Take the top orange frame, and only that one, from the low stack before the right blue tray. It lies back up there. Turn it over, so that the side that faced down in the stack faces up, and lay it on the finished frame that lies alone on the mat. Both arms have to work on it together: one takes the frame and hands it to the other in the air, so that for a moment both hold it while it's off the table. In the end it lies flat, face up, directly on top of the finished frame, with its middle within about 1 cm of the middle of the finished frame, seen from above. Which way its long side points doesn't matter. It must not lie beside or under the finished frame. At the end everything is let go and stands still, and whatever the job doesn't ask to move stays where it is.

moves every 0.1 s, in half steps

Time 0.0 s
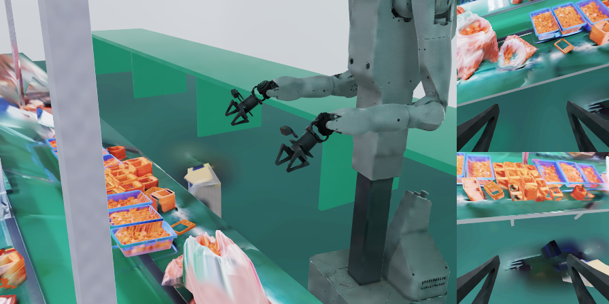C520 R501654787421561487471482594089e648622823 L548657645429564470470512595089e688622701 E500551

B505499498 E500502
R496496499 B510498499
R494494498 L503504499 B514497499
R496496499 B518496500
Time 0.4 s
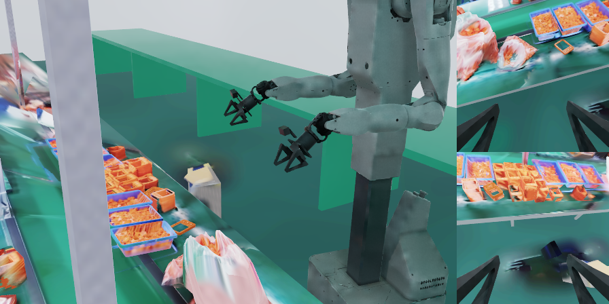C520 R499654787421561487471482594089e646622823 L546657645429564470470512595089e686622700 E500551

B519495500
B519495500
B519495500
B519495500
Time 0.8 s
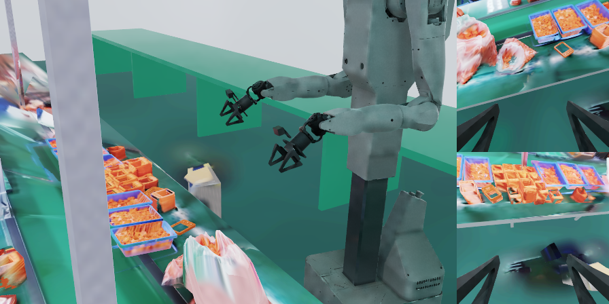C520 R494654786421561487471482594089e641622822 L542657644429564470470512595089e681622700 E500551

B519495500
B520495500
B520495500
B520495500
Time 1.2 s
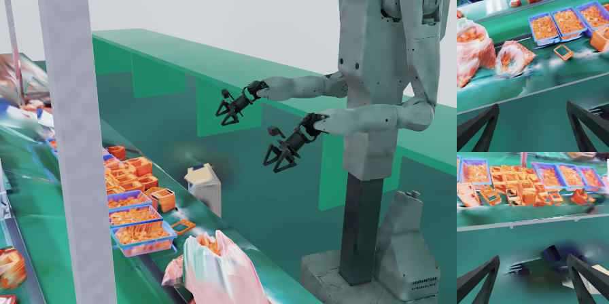C520 R489654786421561487471482594089e636622822 L537657644429564470470512595089e676622699 E500551

B520495500
B519495500
B519495500
B519495500
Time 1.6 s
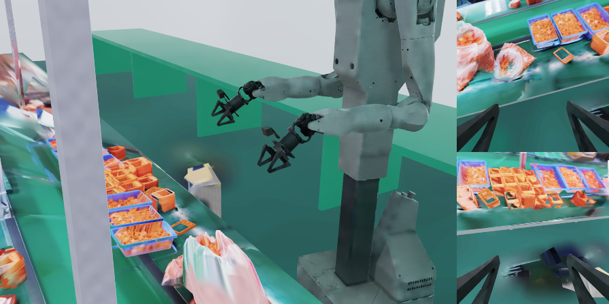C520 R484654785421561487471482594089e631622821 L532657643429564470470512595089e671622699 E500551

B519495500
B519495500
B519495500
B520495500
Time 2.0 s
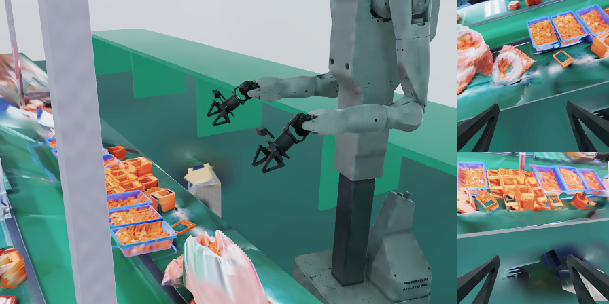C520 R480654785421561487471482594089e626622821 L527657643429564470470512595089e666622698 E500551

B520495500
B520495500
B520495500
B519495500
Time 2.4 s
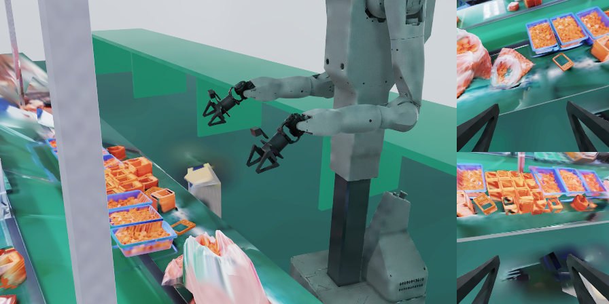C520 R475654784421561487471482594089e621622820 L522657642429564470470512595089e661622698 E500551

B519496500
B519496500
B519496500
B519495500
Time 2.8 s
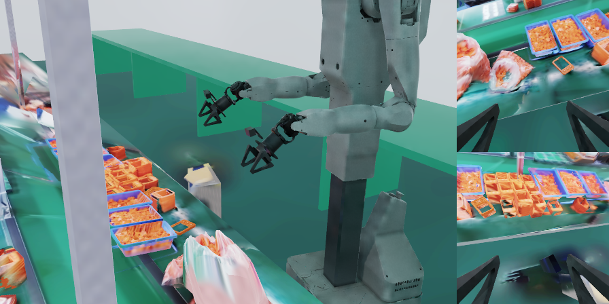C520 R470654784421561487471482594089e617622819 L517657642429564470470512595089e656622697 E500551

B519495500
B519495500
B520495500
B520495500
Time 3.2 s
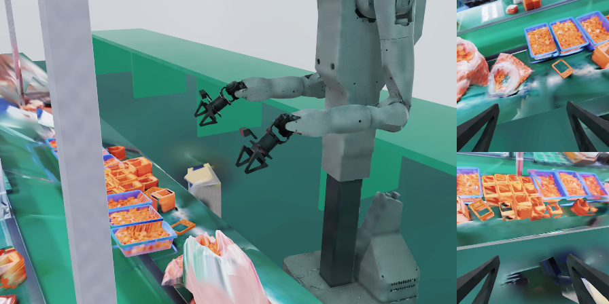C520 R465654783421561487471482594089e612622819 L512657641429564470470512595089e652622697 E500551

B520495500
B520495500
B519495500
B519495500
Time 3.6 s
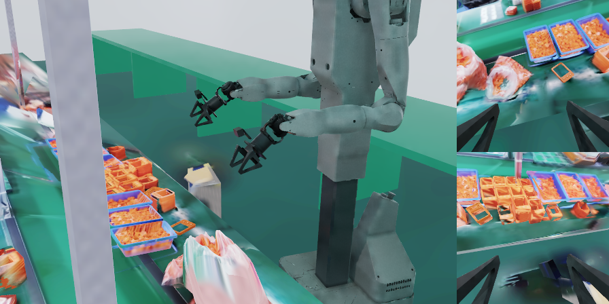C520 R460654783421561487471482594089e607622818 L507657641429564470470512595089e646622696 E500551

B519495500
B519495500
B519495500
B519495500
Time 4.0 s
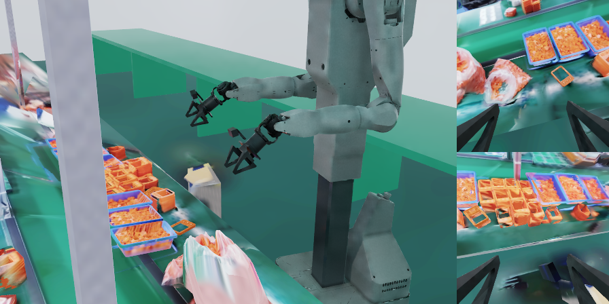C520 R455654782421561487471482594089e602622818 L502657640429564470470512595089e642622696 E500551

B520495500
B520495500
B520495500
B520495500
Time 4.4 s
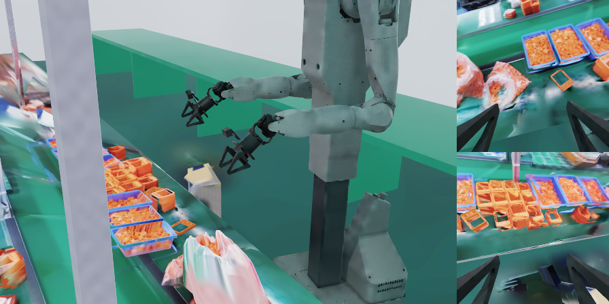C520 R450654782421561487471482594089e597622818 L497657640429564470470512595089e637622695 E500551

B519495500
B519495500
B519495500
B519495500
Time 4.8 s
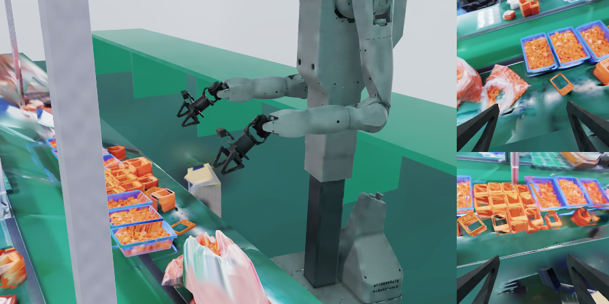C520 R445654781421561487471482594089e592622817 L492657639429564470470512595089e632622695 E500551

B519495500
B519495500
B519495500
B519495500
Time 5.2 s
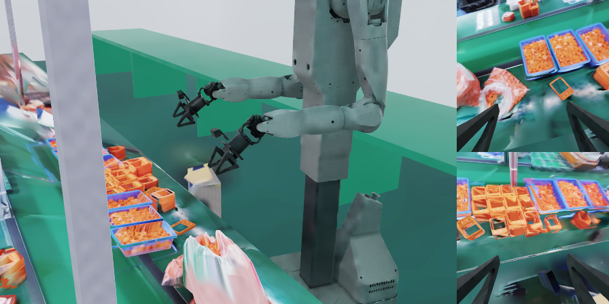C520 R440654781421561487471482594089e587622817 L487657639429564470470512595089e627622694 E500551

B520495500
B520496500
B520496500
B520495500
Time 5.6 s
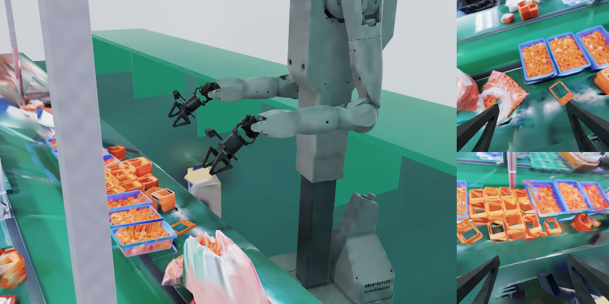C520 R435654780421561487471482594089e582622816 L482657638429564470470512595089e622622694 E500551

B519495500
B519495500
B519495500
B519495500
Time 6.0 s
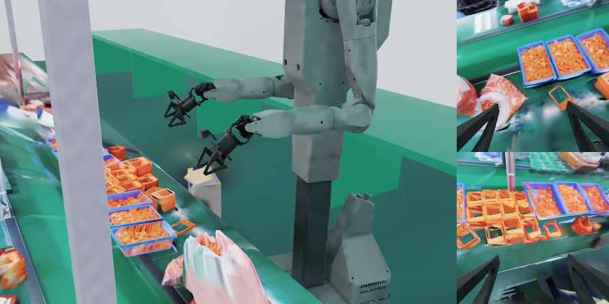C520 R430654780421561487471482594089e577622815 L477657638429564470470512595089e617622693 E500551

B519495500
B519495500
B519495500
B520495500
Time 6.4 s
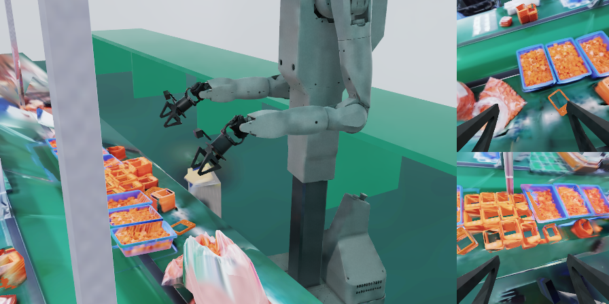C520 R425654779421561487471482594089e572622815 L473657637429564470470512595089e612622693 E500551

B520495500
B520495500
B520495500
B519495500
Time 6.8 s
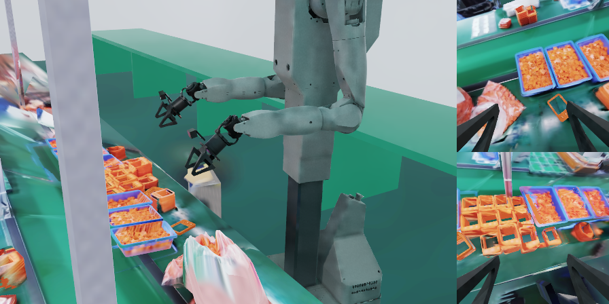C520 R420654779421561487471482594089e567622815 L467657637429564470470512595089e607622692 E500551

B519495500
B519495500
B514497500
B510498500
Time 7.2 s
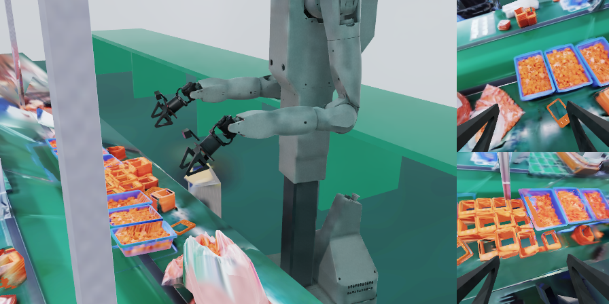C520 R416654778421561487471482594089e563622814 L463657636429564470470512595089e603622692 E500551

B505499500
hold
hold
hold
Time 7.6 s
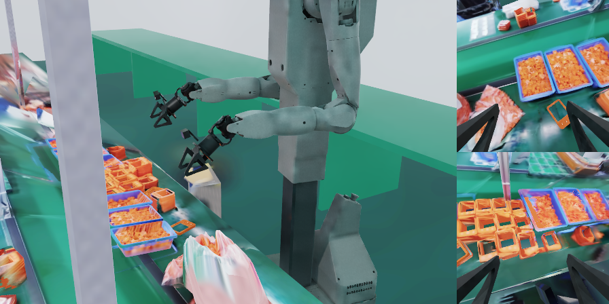C520 R415654778421561487471482594089e562622814 L462657636429564470470512595089e602622692 E500551

R507514479501494496460
R514528458503488492460
R520538441501480490460
R517542442504480489479
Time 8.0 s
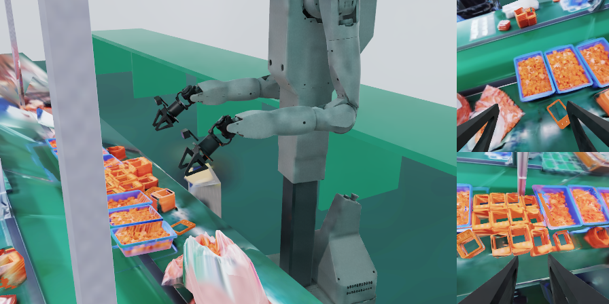C520 R419660769426565480461484591036e561622815 L462657636429564470470512595089e602622692 E500551

R510534457505482491496
R507534454505482491500
R509538448504478489500
R509538453504480489500
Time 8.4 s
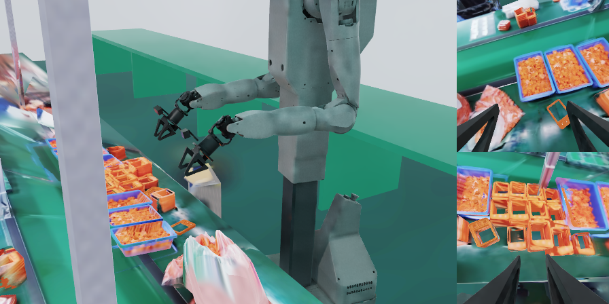C520 R422668758435571471447486584034e556621816 L462657636429564470470512595089e602622692 E500551

R506536456504480489500
R506540451504478487500
R502532461506480489500
R500532462505480491500
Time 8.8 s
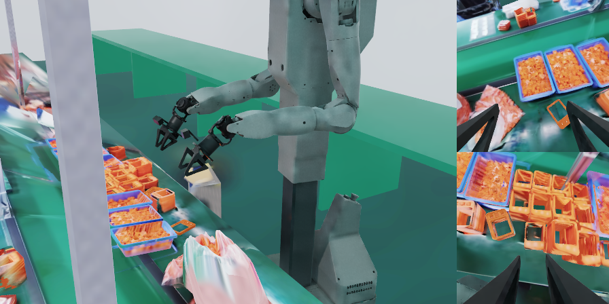C520 R425676748447577464434490575034e549620817 L462657636429564470470512595089e602622692 E500551

R501542458504476487500
R497530472505482491500
R491526470505480491500
R494534462504476489500
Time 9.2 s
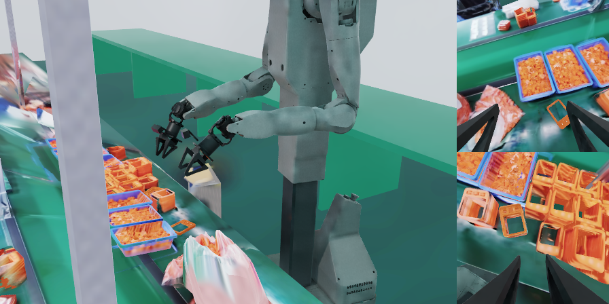C520 R428684740461582458423495563034e540619817 L462657636429564470470512595089e602622692 E500551

R491526476503482491500
R482516484504484495500
R488522479503480492500
R491530482505482491500
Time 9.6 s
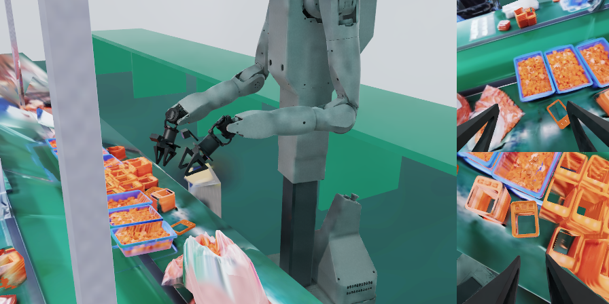C520 R428690735473585455414500552034e531616816 L462657636429564470470512595089e602622692 E500551

R484518486503492497500
R485516489503496499500
R492516487
R499516485
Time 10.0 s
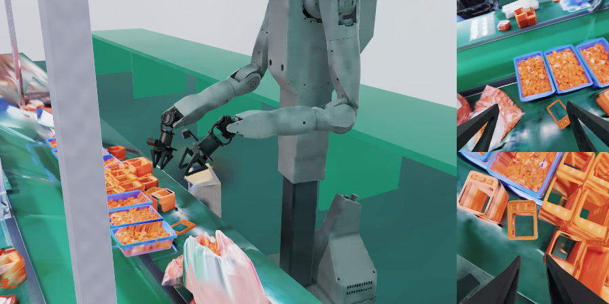C520 R425694734475586456413500549034e526615813 L462657636429564470470512595089e602622692 E500551

R501512484
R498510487500498500500
R496510488
R493510489500498500500
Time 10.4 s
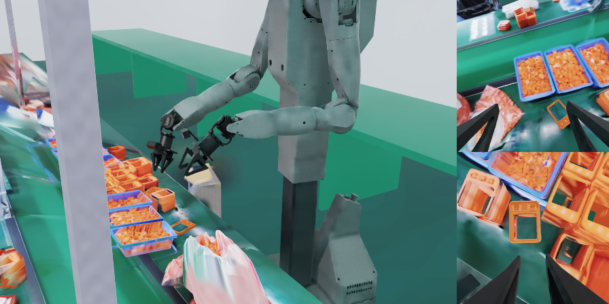C520 R425696732476586456413501549034e525615811 L462657636429564470470512595089e602622692 E500551

R495504490
R498500493
R499498496
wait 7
R492514493
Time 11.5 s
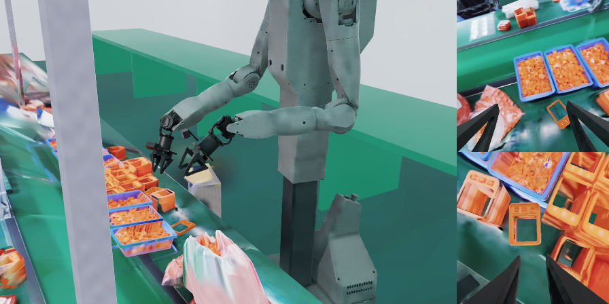C520 R425697731476586455412501548034e524614809 L462657636429564470470512595089e602622692 E500551

R485528487
R477540480
R475542475500498500500
R481528481
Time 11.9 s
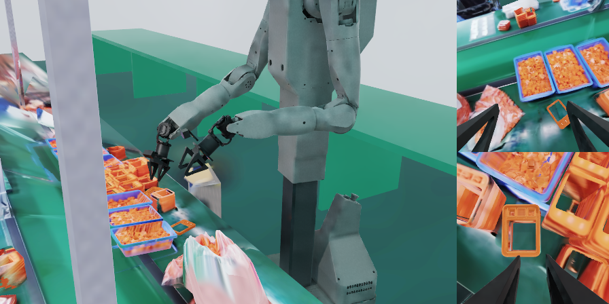C520 R422705727478586455412502547034e519613801 L462657636429564470470512595089e602622692 E500551

R482520484
R484522486
R484528491
R487520487
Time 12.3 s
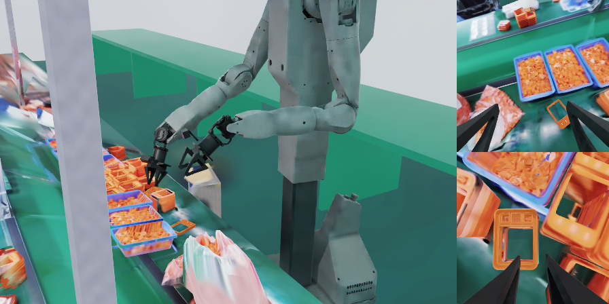C520 R419709725478586455412501547034e515610795 L462657636429564470470512595089e602622692 E500551

R489514488
R492512493
R493514496
R493516496
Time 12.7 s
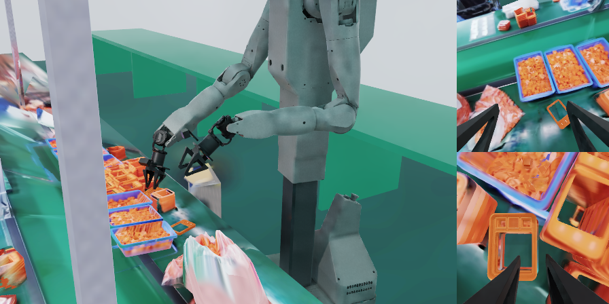C520 R418712723477586455412501547034e513608790 L462657636429564470470512595089e602622692 E500551

R494514494
R492508493
R495502496
hold
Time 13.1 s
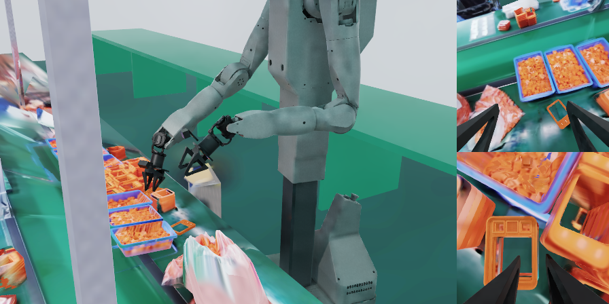C520 R417714722478586455412502547034e511607787 L462657636429564470470512595089e602622692 E500551

R499502504
R500504506
R500504506
R501504504
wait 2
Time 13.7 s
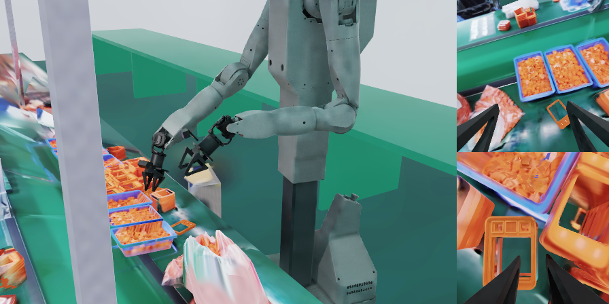C520 R417714722477586455412501547034e511607787 L462657636429564470470512595089e602622692 E500551

R500500500500498500466
R500500500500498500466
R500500500500498500480
R498500499500500500495
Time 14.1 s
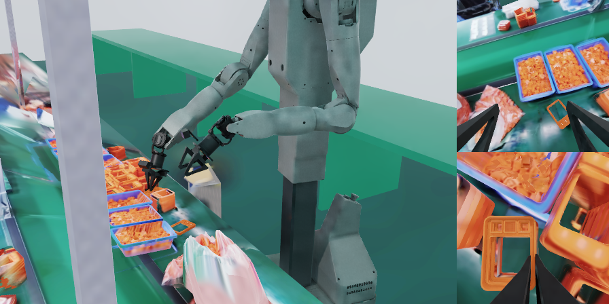C520 R417714722477586455411501546006e511607787 L462657636429564470470512595089e602622692 E500551

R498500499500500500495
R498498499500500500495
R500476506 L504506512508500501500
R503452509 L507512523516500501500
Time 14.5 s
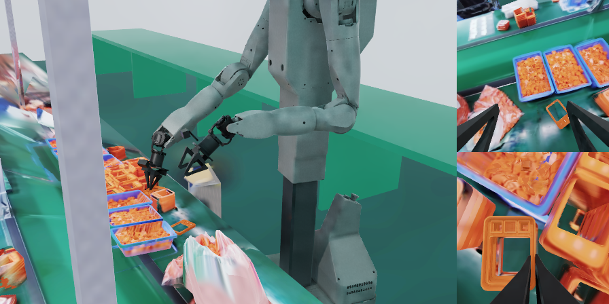C520 R416710721477586455411500546003e512608789 L462657637429564472471509595089e602622692 E500551

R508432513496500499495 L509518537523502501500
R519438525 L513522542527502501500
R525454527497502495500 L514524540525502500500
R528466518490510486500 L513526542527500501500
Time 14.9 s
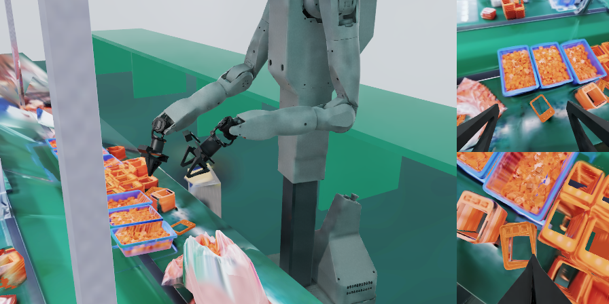C520 R418697723478585453412503547000e517611800 L463660644428567484472493596089e602623695 E500551

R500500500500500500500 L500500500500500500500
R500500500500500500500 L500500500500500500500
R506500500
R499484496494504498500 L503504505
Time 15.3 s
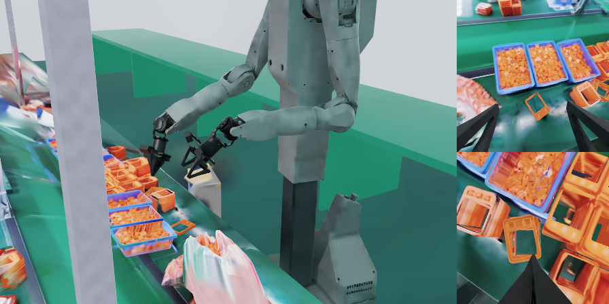C520 R420698725480586453413506548000e518612802 L464660646428567485472491596089e602623697 E500551

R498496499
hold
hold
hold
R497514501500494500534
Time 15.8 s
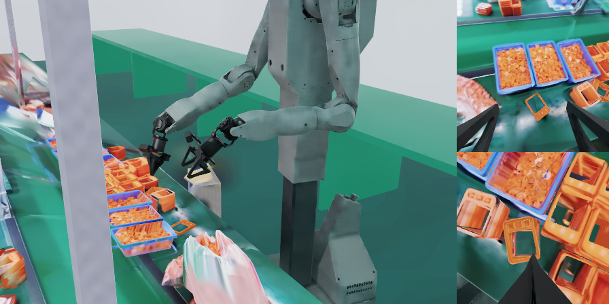C520 R420697724479585452412506548004e518612801 L464660646428567485472491596089e602623697 E500551

R495528503501486503534
R490542505505482504527
R487542500505482504507
R487524496503490503500
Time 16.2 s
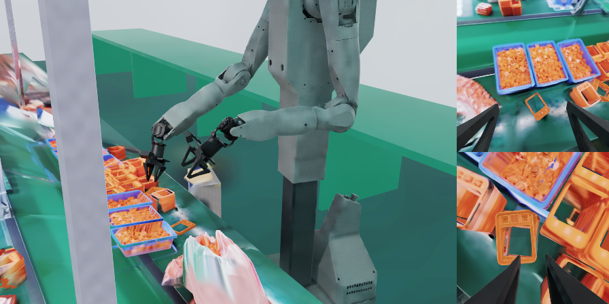C520 R418705726483586452408503539033e513609798 L464660646428567485472491596089e602623697 E500551

R490518486501492503500
R495520484501490503500
R496524486502490501500
R496516488500492500500
